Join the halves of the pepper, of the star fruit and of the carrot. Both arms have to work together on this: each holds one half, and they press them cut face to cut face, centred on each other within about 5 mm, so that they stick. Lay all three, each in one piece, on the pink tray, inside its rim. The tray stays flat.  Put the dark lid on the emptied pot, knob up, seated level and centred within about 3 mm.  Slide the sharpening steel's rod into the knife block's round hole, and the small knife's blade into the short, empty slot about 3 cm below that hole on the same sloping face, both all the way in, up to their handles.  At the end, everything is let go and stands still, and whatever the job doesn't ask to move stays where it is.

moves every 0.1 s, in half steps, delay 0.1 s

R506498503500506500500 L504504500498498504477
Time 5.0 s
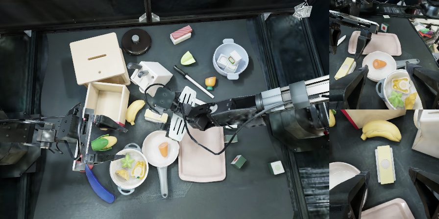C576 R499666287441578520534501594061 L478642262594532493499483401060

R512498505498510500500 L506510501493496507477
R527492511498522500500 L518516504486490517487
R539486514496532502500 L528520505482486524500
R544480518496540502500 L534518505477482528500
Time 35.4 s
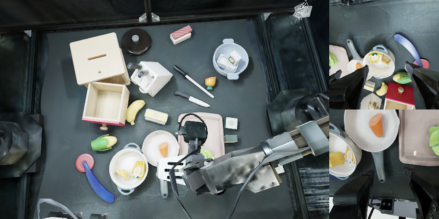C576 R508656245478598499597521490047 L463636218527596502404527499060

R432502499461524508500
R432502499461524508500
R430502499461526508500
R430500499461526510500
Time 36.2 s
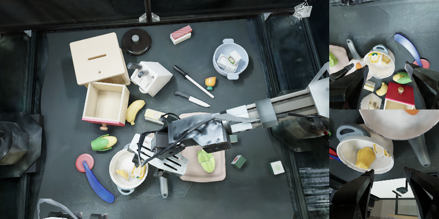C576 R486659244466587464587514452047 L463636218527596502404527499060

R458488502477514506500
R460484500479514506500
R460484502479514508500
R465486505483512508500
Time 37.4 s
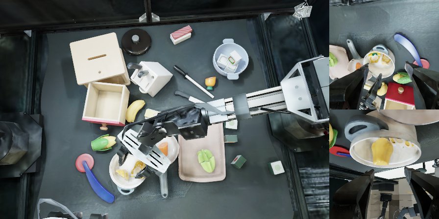C576 R476661243458578454579506439047 L463636218527596502404527499060

R492486499
R492486499
R492486499
R492486499
R494490499
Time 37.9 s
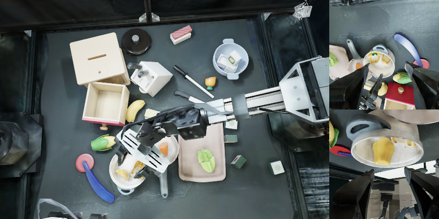C576 R475661243458578454579507439047 L463636218527596502404527499060

R496490500
R498494500
R498494500
R500496500
R500494500
R500496500
R500494500
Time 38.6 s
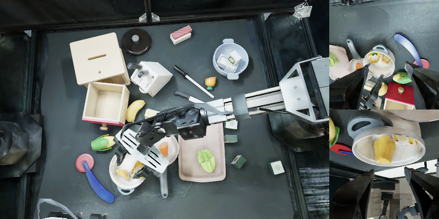C576 R475660243457577454579507439047 L463636218527596502404527499060

R500496500
R500496500
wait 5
R490516499494500497500
R482530494490502495500
R484536496490502495500
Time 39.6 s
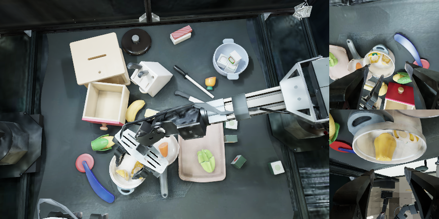C576 R473660242457576452579506439047 L463636218527596502404527499060

R486540497495502493500
R486538497
R489538493
R491532491
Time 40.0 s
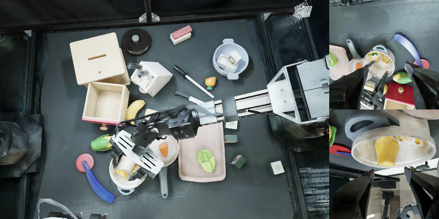C576 R471663242457576450579504439047 L463636218527596502404527499060

R493530489
R495528491
R495528487
R496528483
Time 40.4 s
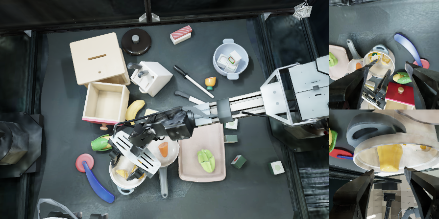C576 R469666241457576451578504438047 L463636218527596502404527499060

R498526484
R501522486
R503518490
R503516494
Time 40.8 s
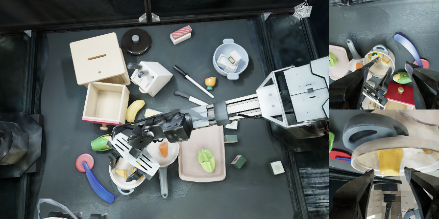C576 R469667240457576451578504438047 L463636218527596502404527499060

R503516494
R503516492
R503514494
R503508494
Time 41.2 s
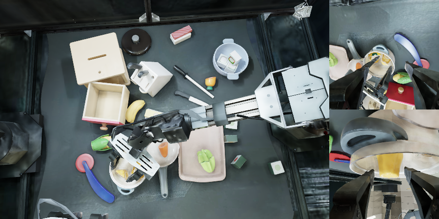C576 R469669240458576451578503438047 L463636218527596502404527499060

R500502498
R500500498
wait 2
R500502502500500500492
R498502502500500500492
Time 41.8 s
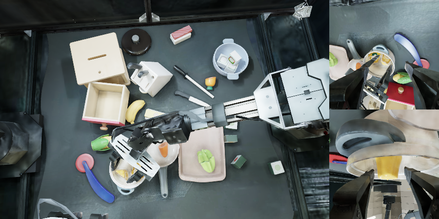C576 R469669239458576450578503438043 L463636218527596502404527499060

R498500504500500500460
R498498504500500500461
R500498502500500500469
R498498502500500500470
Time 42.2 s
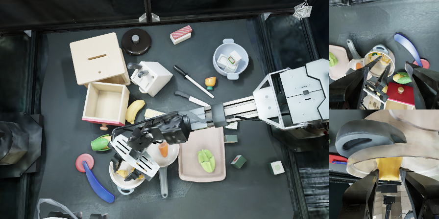C576 R469669239458576450578503438031 L463636218527596502404527499060

R498498502500500500470
hold
R500494504
R500490502
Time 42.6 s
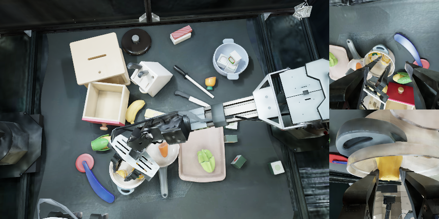C576 R469669239458576450578503438030 L463636218527596502404527499060

R506464499
R509436493
R511416489
R513410485
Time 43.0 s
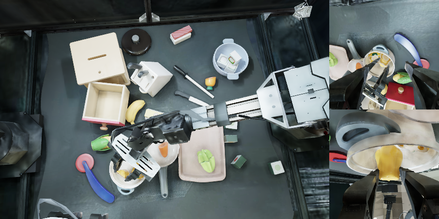C576 R470664239459577451578501437030 L463636218527596502404527499060

R510428485
R507444487499498506490
R503462492
R500472496
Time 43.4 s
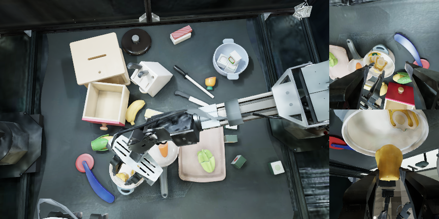C576 R472656238459577451578502438030 L463636218527596502404527499060

R503480494
R500480496
R500480496
R501480494
R500486496
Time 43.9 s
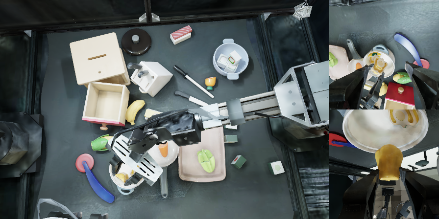C576 R471655238458576450578502438030 L463636218527596502404527499060

R503492494
hold
hold
hold
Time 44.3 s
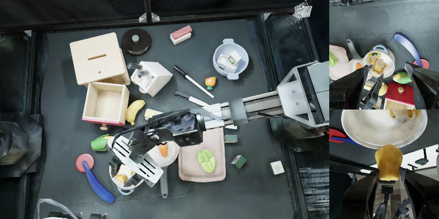C576 R472653237458576450578503438030 L463636218527596502404527499060

hold
R504502504504496502490
R508498505506490505490
R515494512511480507490
R520492518515472510490
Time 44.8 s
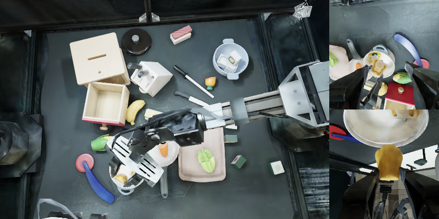C576 R472652237458576450582507443030 L463636218527596502404527499060

R522488526519468514490
R523488532521466514490
R523492536521466514490
R523494536521464514490
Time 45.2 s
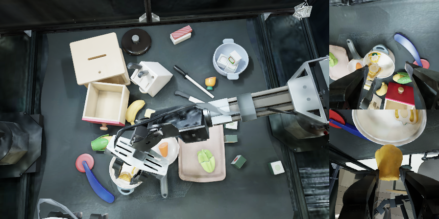C576 R476649239462578449591521464030 L463636218527596502404527499060

R523496536521464514490
R525498537521466514490
R525500537519466514490
R525504537519464516490
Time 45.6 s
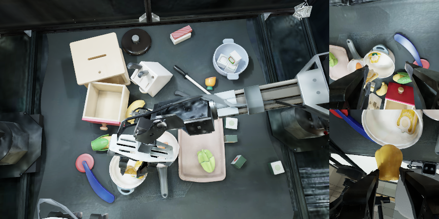C576 R481646242466580450594534490030 L463636218527596502404527499060

R525506535519464514490
R523506534519464514490
R525508535517464514490
R525510535517462516490
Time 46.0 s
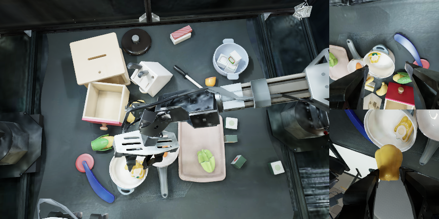C576 R485646246470582451589543517030 L463636218527596502404527499060

R525510535517464516490
R525510533515464513490
R527510533515462513490
R527510533515462513490
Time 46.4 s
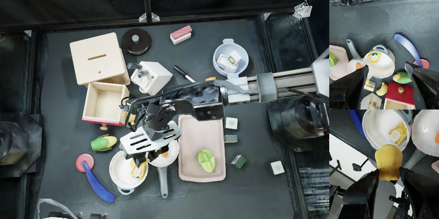C576 R489646249473583451576550542030 L463636218527596502404527499060

R525512533513462513490
R525512531513462513490
R527514533513462515490 L507506507500500502494
R527514533511462515490 L517510514500500502494
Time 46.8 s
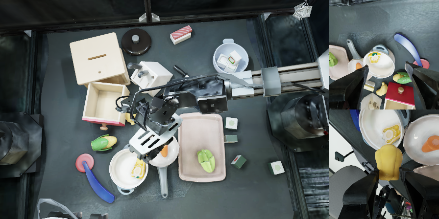C576 R494646253477584451557553563030 L463637218527596502404527499058

R527514531509464513490 L535522530
R523514528509468511490 L554528543500498504500
R518514522505476509490 L550526541
R518514522505478509490 L554524541
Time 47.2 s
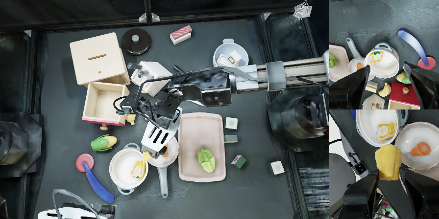C576 R498647256480585451537553576030 L469642224524597504403524500054

R518514522505476509490 L558526540498498502500
R520514522505476509490 L562526544
R518514522505476509490 L564526546498498504500
R520514522505476509490 L566528547
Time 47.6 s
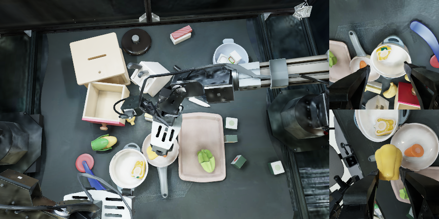C576 R500648258481585451522553582030 L477646230522598504402522500054

R520514522505476509490 L564524546498498502500
R520514522505472509490 L564526548498496502500
R522516524505470511490 L566526549498498502500
R520516522503476508490 L554520539
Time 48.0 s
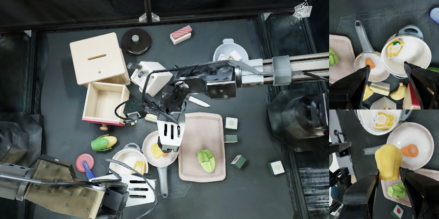C576 R504648260484585450500550586030 L488653239518598504402518500054

R522516524503474508490 L543510530498498500500
R526516523503468510490 L534506521
R530518525503464514490 L523500514
R530518525503462514490 L515494510
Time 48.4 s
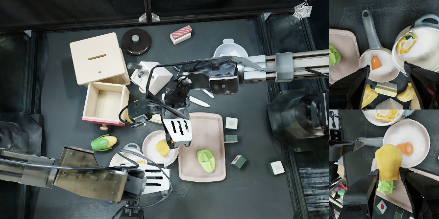C576 R508649263487585450477547585030 L493656243517598504401517500054

R530520525503462514490 L510492505
R530520523503462514490 L508490501
R530522523501462514490 L508492503
R530520521501462514490 L508492503
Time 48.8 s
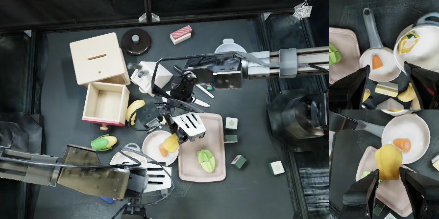C576 R512651265490585449453541578030 L493656243517598504402517500054

R532524523499462514490 L506494503
R532522521499462514490 L504496502
R532524521499464514490
R532524519497464514490
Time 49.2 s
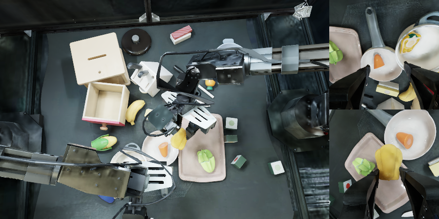C576 R516653268493585448430533563030 L494656243518598503402518499054

R532526519497464514490
R532526519497464514490
R532528519494464516490
R534532517494464516490
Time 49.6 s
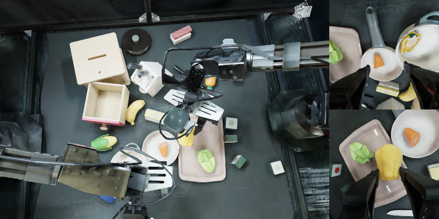C576 R521656271496584446413523543030 L494655244518598503402518499054

R534534517494464516490
R532536517495464514490
R535542515493464513490
R535546515493464513490
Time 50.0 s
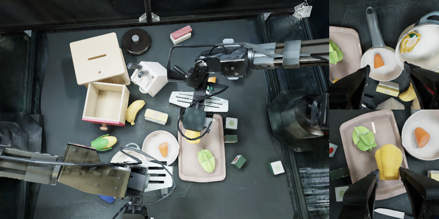C576 R526659274499583444402509515030 L494655244518598503402518499054

R537552514491468511490
R535554513493470509490
R529556511493478505490
R525558508494484501490
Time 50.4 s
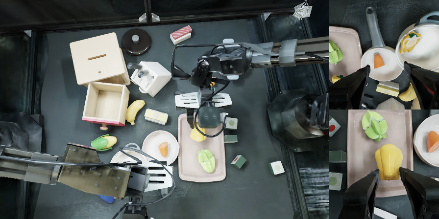C576 R530665276501582443400497493030 L494655244518598503402518499054

R520558504494494497490
R516558502495500493490
R514550501495504491490
R516540502495504491490
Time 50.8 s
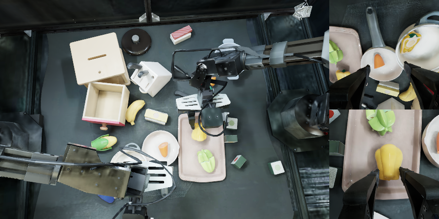C576 R531672276502582442401495489030 L494655244518598503402518499054

R516530502495504491522
R516524502497504492522
R514520499497504492518
R514518499497502492500
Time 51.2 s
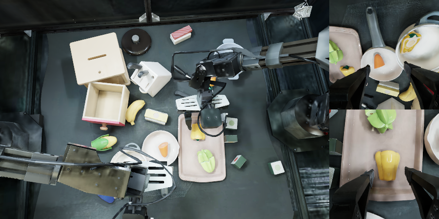C576 R531673277502582442401495490049 L494655244518598503402518499054

R516518500495502491500
R516518500495502491500
R512514501497502494500
R508508501
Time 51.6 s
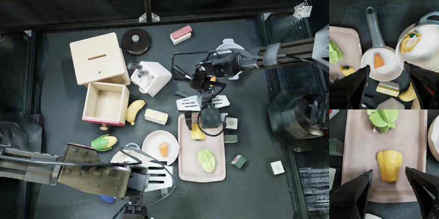C576 R532675277503581441400497491050 L494655244518598503402518499054

R504504500
R501484510
R500466522
R496450522508500503510
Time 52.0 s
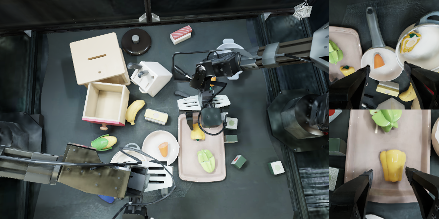C576 R534674277506580440400500490050 L494655244518598503402518499054

R488444517514502505510
R485454509513500507506
R486464497518498506500
R487468487522498506500
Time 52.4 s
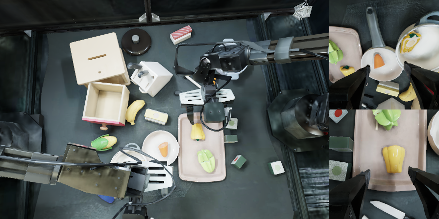C576 R534668280505583445400501493059 L494655244518598503402518499054

R487470485523498508500
R487472485519498508500
R491478489516498506500
R495486485522498504500
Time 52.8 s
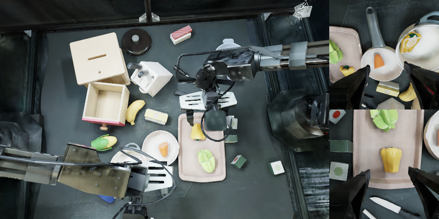C576 R533664278503589455400500493059 L494655244518598503402518499054

R496490483527500507500
R494490481529498507500
R495492485522496506500
R495494491512498505500
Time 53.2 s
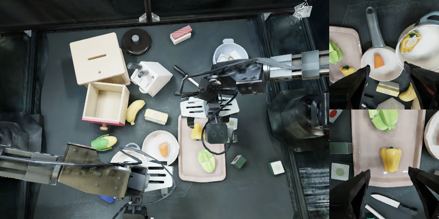C576 R533664276502595468400500493059 L494655244518598503402518499054

R496494496
R494494497
R494494495
R494494495
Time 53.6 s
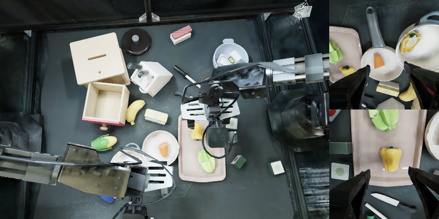C576 R533664276501595470400499493059 L494655244518598503402518499054

R496494496
R496496496
hold
hold
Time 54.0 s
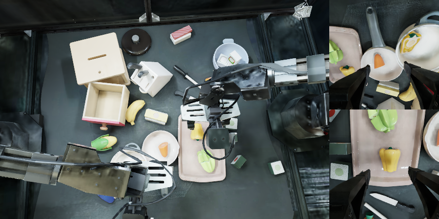C576 R533663275500595470400498493059 L494655244518598503402518499054

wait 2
R499502494514500501500
R499502488530502503500
R500504480540500504500
R502504480538498504500
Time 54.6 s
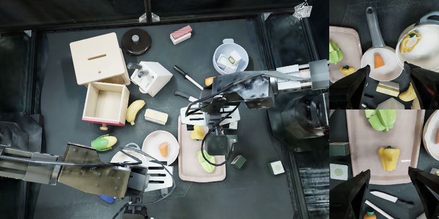C576 R532663274499599484400498495059 L494655244518598503402518499054

R505506486530498503500
R504510496518498502500
R502514502510498501500
R502518502
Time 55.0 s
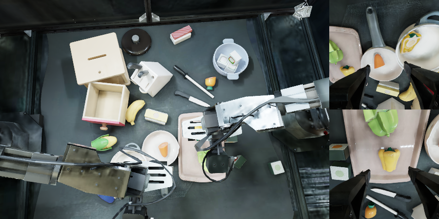C576 R532664272497600497400497494059 L494655244518598503402518499054

R504522502
R506518501
R506512501
R506510501
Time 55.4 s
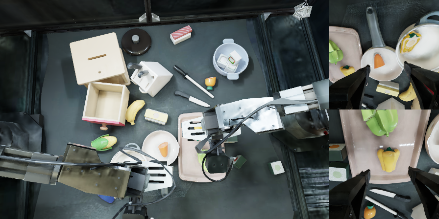C576 R532666272496600498400496494059 L494655244518598503402518499054

R506510501
R506510501
R504508500
R502504500
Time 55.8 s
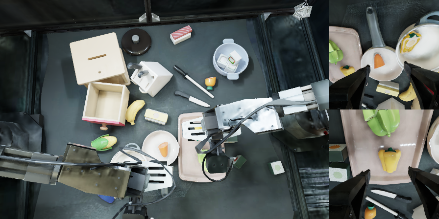C576 R533667272497600498400497494060 L494655244518598503402518499054

hold
hold
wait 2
L500506500499500494506
L500514502497500488506
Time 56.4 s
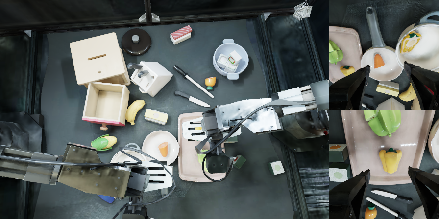C576 R533667272498600498400498494059 L495655243520598503402520499056

L496534504496500482500
L493550507496500480500
L495556508497500488500
L495556508
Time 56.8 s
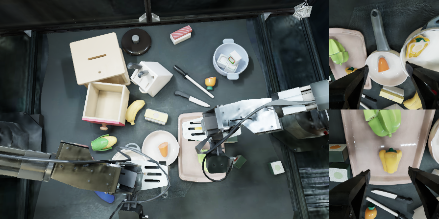C576 R533667272498600498400498494060 L496660243532595500405532500060

L497552506
L497556506
L493556505501498506500
L491554507501498506500
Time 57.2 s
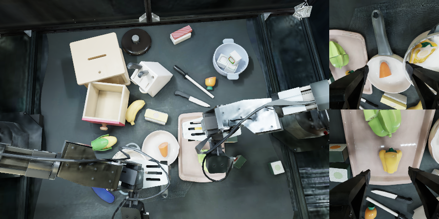C576 R533667272498600498400498494059 L498664243534594499406534500060

L487554507501498506500
L485556509501498508500
L481554508501496510500
L483542506501496508500
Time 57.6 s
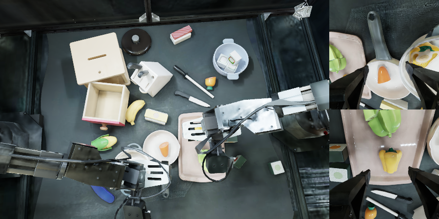C576 R533667272498600498400498494059 L498669243534594499406534500060

L483534506501498506500
L485530507501498506500
L483526506501498506500
L479526508501498506500
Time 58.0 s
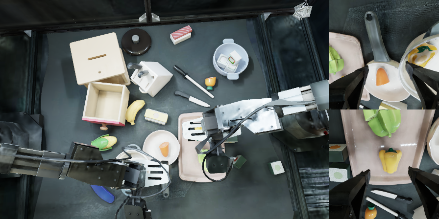C576 R533667272498600498400498494059 L498670243534594499406534500060

L471526511501498508500
L465524513501498508500
L464518515
L466512515
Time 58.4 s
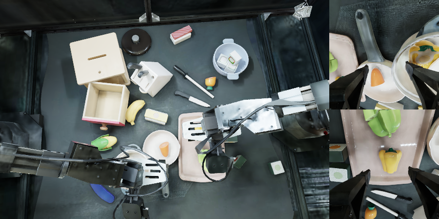C576 R533667272498600498400498494060 L495672245532595500405532500060

L473510513
L477510510
L483498508
L487482505
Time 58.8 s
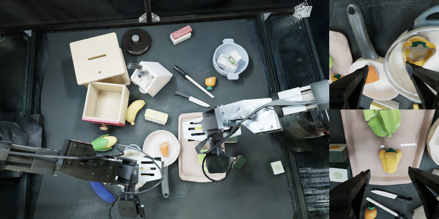C576 R533667272498600498400498494060 L493671246532595500405532499060

L487452505
L492428503
L474442499499500514492
L454470494499500526492
